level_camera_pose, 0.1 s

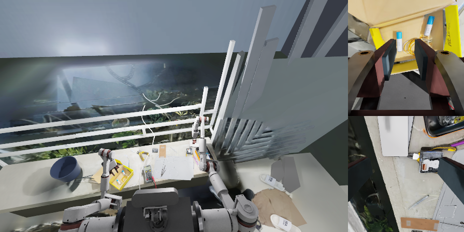R 181 1184 834, -1 100 9, 1 9 -100, 78. L -461 1183 515, 0 100 0, 70 0 72, 24. Camera 1315, 0 72 69, 100 0 0
R545796458499600509501509400078 L385796379500600500570500572024

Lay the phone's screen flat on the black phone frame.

R545795457499600509502509400078 L385796379500600500570500572025
